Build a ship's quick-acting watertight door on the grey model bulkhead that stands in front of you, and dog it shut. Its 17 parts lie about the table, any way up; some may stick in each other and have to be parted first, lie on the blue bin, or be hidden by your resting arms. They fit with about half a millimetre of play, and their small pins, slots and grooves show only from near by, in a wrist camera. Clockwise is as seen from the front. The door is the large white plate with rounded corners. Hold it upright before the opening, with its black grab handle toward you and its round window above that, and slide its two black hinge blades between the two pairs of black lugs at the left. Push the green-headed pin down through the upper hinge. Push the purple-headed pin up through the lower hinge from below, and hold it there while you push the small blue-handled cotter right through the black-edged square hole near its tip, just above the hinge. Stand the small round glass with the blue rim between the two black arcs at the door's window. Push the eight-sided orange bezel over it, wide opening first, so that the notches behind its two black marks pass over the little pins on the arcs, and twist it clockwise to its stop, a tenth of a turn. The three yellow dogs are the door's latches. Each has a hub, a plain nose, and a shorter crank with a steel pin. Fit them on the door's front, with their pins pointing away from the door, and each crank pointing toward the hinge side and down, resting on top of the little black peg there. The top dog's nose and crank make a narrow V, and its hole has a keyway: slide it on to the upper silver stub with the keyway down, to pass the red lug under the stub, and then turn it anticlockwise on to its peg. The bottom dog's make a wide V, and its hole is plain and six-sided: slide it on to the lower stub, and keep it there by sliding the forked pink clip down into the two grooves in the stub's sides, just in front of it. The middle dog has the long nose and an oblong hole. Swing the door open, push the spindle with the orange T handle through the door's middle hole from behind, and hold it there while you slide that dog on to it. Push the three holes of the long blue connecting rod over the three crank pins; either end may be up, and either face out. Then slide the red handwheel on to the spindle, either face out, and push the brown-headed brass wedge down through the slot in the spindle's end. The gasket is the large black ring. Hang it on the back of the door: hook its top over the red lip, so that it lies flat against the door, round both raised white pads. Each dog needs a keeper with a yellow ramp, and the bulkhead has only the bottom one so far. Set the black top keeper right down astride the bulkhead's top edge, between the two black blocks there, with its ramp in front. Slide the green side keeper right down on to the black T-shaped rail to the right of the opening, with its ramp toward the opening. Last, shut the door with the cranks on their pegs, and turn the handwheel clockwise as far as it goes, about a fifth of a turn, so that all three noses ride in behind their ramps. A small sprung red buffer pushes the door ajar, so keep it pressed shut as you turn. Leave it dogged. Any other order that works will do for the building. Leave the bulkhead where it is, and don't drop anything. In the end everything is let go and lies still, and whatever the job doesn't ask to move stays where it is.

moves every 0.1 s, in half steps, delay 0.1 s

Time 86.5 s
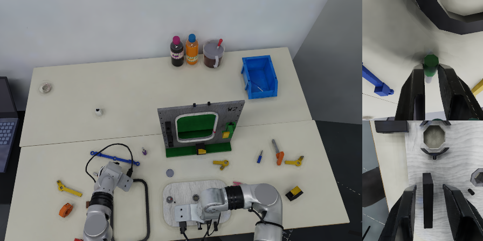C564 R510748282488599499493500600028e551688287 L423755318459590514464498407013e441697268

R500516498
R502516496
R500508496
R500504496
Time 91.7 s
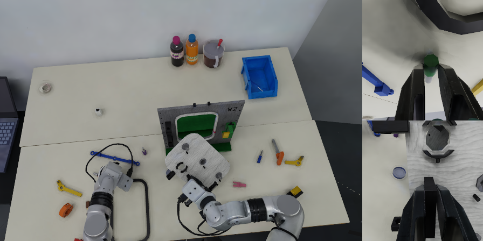C564 R502727312457548577572467561010e566695280 L423755318459590514464498407013e441697268

R490462545529528533491
R492462545531528531491
R492462543531528531491
R494462544529528531491
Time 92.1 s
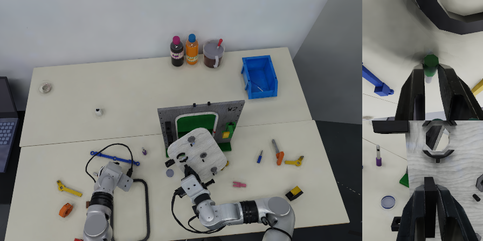C564 R499722320465525590587473541010e561704280 L423755318459590514464498407013e441697268

R490464541529526533491
R492462541529528533491e459548486
R491464535527526531491e457546484
R495466532524522526491
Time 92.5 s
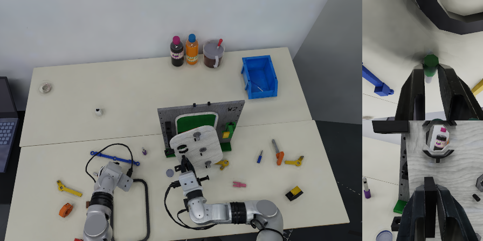C564 R497719325475509596595483526010e556710279 L423755318459590514464498407013e441697268

R501470530522520522491
R499480516515510513491
R499484512511508511491
R495484510511508511491
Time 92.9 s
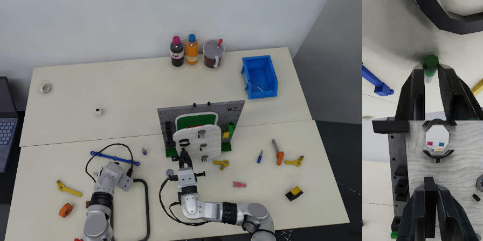C564 R497716330485497599599491514010e550714277 L423755318459590514464498407013e441697268

R495484512513510513491e473520488
R493484511513508513491e471522485
R497484512513508513491
R495482508511504509492
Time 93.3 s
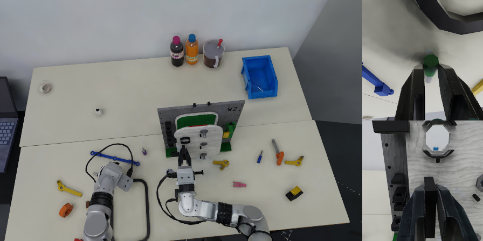C564 R497714333492491599600496508010e547716276 L423755318459590514464498407013e441697268

R494488501507502507491
R492492497
R492494495
R493492493
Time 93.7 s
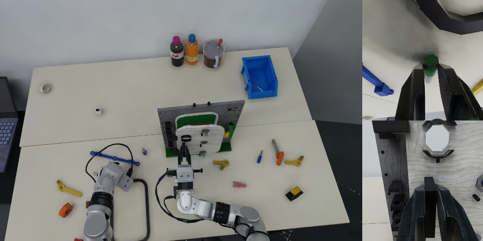C564 R497713334495488599600499505010e545717275 L423755318459590514464498407013e441697268

R493492493
R492494495
R496496496
hold
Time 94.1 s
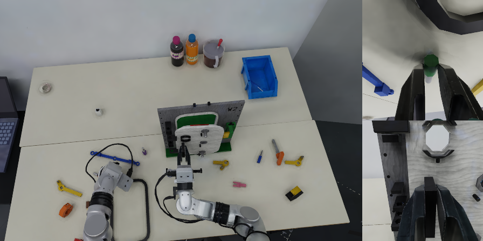C564 R497713334495486599600499505010e545717275 L423755318459590514464498407013e441697268

hold
hold
hold
R499502506
R499502512
